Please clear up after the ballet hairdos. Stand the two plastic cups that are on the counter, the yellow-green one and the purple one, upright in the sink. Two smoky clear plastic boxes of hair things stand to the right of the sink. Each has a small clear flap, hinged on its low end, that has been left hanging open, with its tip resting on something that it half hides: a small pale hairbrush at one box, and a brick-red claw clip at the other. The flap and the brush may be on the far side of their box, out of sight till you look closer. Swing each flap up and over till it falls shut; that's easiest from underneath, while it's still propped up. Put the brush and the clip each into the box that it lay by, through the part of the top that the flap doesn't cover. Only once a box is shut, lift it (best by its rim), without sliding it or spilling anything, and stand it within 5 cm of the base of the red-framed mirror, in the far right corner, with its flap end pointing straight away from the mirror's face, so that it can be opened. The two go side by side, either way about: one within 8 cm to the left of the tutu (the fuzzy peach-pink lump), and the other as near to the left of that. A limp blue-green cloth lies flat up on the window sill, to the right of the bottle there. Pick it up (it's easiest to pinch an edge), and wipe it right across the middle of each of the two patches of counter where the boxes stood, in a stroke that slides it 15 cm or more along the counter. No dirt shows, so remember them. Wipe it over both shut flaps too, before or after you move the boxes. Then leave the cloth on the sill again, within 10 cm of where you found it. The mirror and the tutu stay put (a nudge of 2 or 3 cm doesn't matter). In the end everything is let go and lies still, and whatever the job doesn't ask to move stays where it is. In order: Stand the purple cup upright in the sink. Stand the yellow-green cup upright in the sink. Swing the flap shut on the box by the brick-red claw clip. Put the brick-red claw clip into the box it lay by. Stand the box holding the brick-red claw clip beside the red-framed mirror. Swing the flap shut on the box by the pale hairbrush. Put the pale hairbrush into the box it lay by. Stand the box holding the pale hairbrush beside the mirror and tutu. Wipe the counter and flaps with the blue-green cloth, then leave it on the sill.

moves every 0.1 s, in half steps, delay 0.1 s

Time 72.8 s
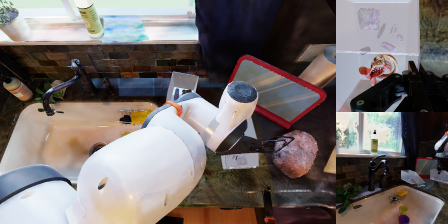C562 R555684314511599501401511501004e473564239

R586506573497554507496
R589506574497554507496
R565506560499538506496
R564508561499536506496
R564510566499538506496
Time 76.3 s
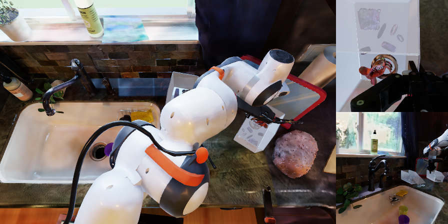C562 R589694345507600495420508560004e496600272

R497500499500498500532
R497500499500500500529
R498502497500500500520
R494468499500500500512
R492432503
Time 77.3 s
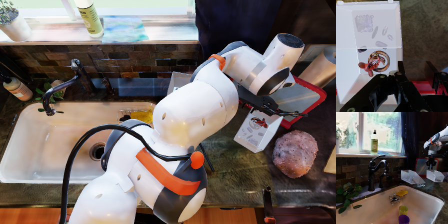C562 R583679346501600497424503565036e493594269

R402504466500536519500
R395510463501538521500
R408506465502534518500
R402502464500538519500
R398502464500542522500
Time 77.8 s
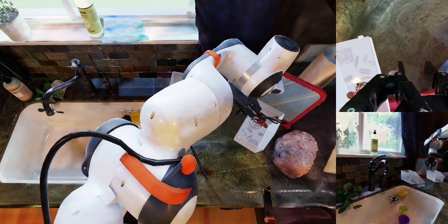C562 R568679344489599499438494578036e488586265

R418502470499534517500
R419504471499534520500
R419506471496538524500
R418510473494544530500
R420512473490546533500
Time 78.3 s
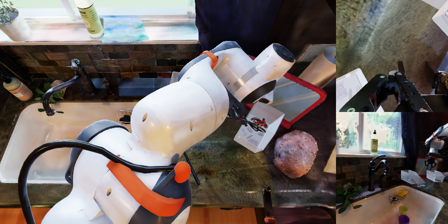C562 R555680342476597503457487589036e485581262

R430512477489544534500
R439514480489544534500
R449516483488544536500
R456520488486544538500
R465526490484542537500
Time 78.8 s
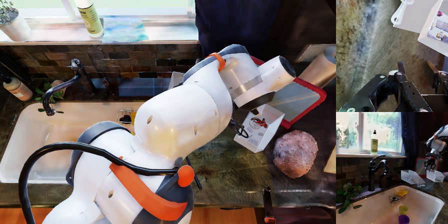C562 R543681340457590507483484597036e486581261

R470528494482540538500
R482522498484530527500
R487520502485526524500
R486516504486526523500
R484514505486526523500
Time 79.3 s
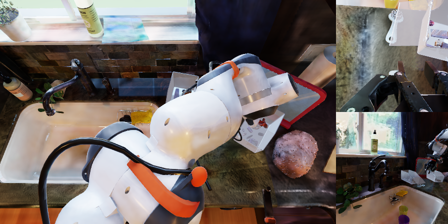C562 R538685339442581512505489599036e490584262

R491512504488520518500
R491512501488520518500
R489512502487522520500
R487514502486524523500
R492512498488518518500
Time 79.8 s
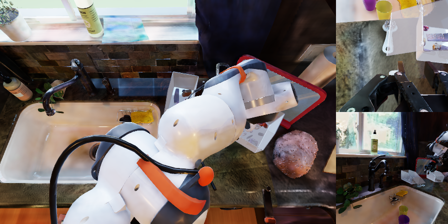C562 R536686340435574516517494598036e493587263

R496510498490512511500
R499506498492508505500
R498502501492506505500
R498502501492506503500
R499502498492506503500
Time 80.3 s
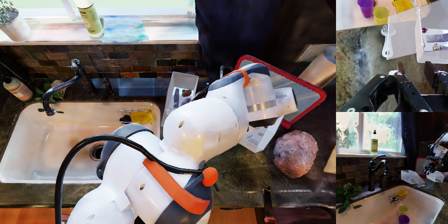C562 R535687340432571518522497598036e495588263

R501504497495504503500
R501504497
R502504499
hold
hold
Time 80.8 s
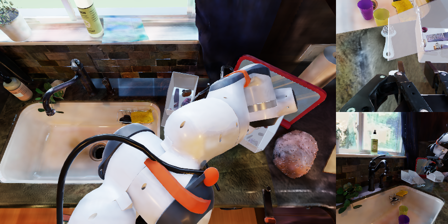C562 R535688340431570517524500597036e495589263

hold
hold
hold
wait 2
R493528497500500500464
R486558497500500500464
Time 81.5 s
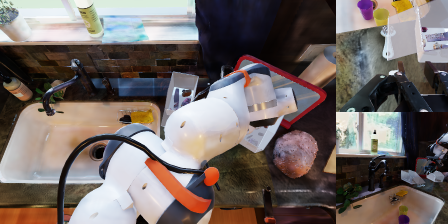C562 R535688340431570517524500597034e495589264

R484568498500500500467
R482588498501500497477
R482598498502500496486
R481602496504500495495
R486578497504500495500
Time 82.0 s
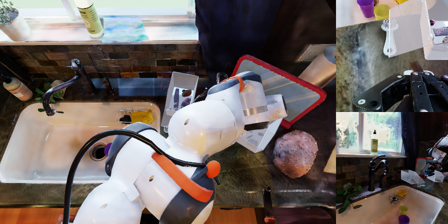C562 R532700340430569516524502597000e497593266

R472564501504500495500
R458550506504500495500
R446534509505500492500
R437522510505500492500
R449494491503498493500
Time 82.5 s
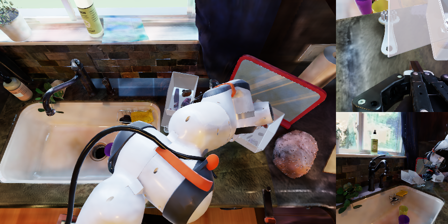C562 R526711341429569516524502597000e496596269

R463468469503500493500
R478446452505500492500
R487436439505502492500
R491424442503500491500
R488418448502498492500
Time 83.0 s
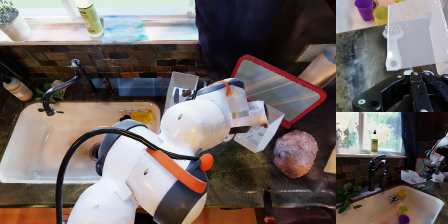C562 R521705340429568517525502597000e493590267

R491414475500496493500
R492412498498496494500
R498424525497498495500
R505436544497496495500
R505460537497496495500
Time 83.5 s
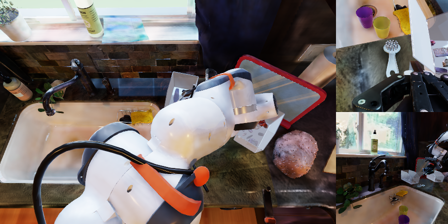C562 R522690341430569519526499597000e489583262

R511478550495496496500
R519494562495496496500
R518504553495496496500
R522508562496496498500
R525506572
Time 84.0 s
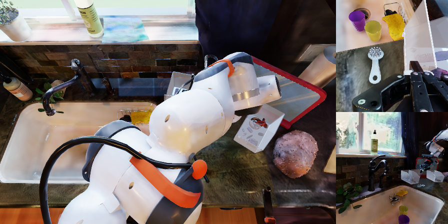C562 R523684351431570519525499597000e490586264

R523504561
R520492516499500491500
R516482470499500484500
R498482432500502474500
R480486408500504467500
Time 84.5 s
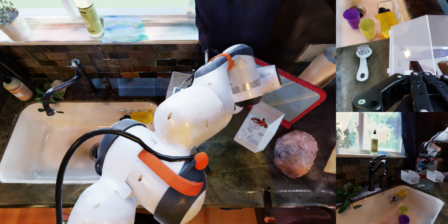C562 R526683358433572518525499597000e492590267

R463490407501502466500
R435506408503500467500
R420524411503500467500
R421536415502498470500
R422550417502498470500
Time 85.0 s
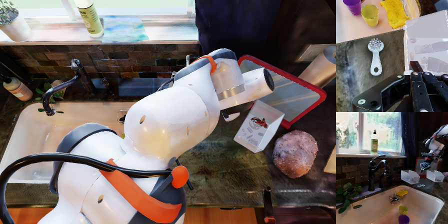C562 R522683348446582520528495596000e481576258

R433556422503498472500
R443554427502498475500
R458540439503496479500
R474536453502496484500
R486532464502494489500
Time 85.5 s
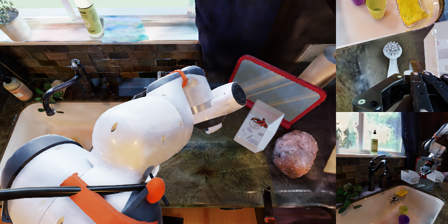C562 R511693340456587520529492596000e473569252

R493532471503494491500
R497532478503494491500
R496530483505496492500
R497530488505496492500
R498530489505496492500
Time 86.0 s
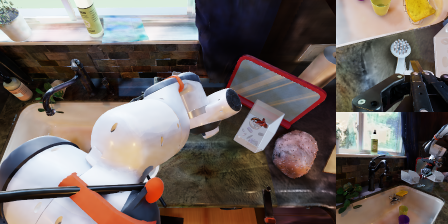C562 R510697337457588519528492596000e473569252

R498530489503496493500
R498530489504496495500
R499524491504498495500
R499518491506498494500
R500512493505498492500
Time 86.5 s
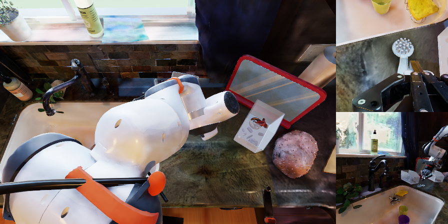C562 R510700337457588519528492596000e473570253

R499510491505496492500
R499508491504496495500
R498508489504496495500
R498506489504498495500
R497502492
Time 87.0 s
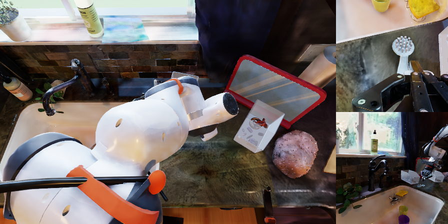C562 R510702337459589520527491596000e473570253

R495498496
R494492499
R496490501
R498492501
hold
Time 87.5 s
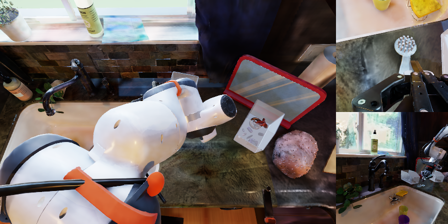C562 R510702336460589521526489596000e473570253

hold
R502504499
R502504499
R502504499
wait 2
R503502501
R503502501
hold
R503502501498500501540
R503502501498500501540
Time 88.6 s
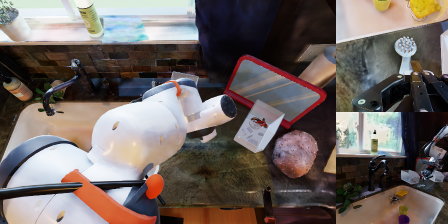C562 R509701336460589521526489596001e473569252

R501502502498500501538
R501502502498500501530
R498520504496500501521
R497534502496502501512
R496538505494502502500
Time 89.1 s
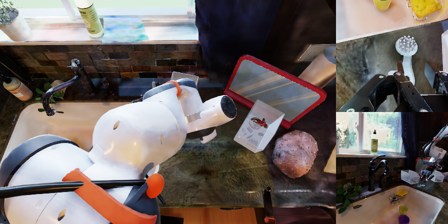C562 R509703335460589520526490596040e473570253

R497540507496504501500
R499534510
R500528514497504499500
R500524514
R500520514
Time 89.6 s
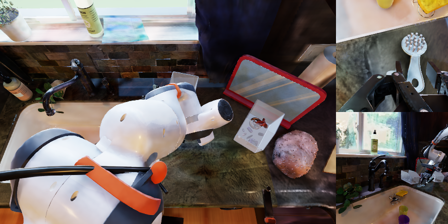C562 R508709334459589518528493596042e474572256

R500520514498502501500
R500520514
R500518514
R500512514
R502506513
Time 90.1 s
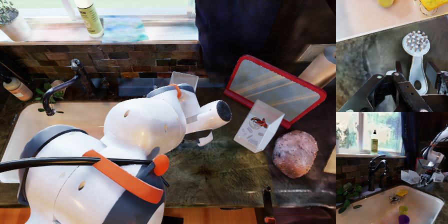C562 R508713334459589517529495596042e474574259

R502502513
R502500513
R502500511
R502502506
hold
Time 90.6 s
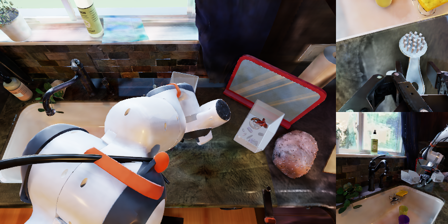C562 R508713336459590518529494596042e474574259

hold
hold
hold
hold
hold
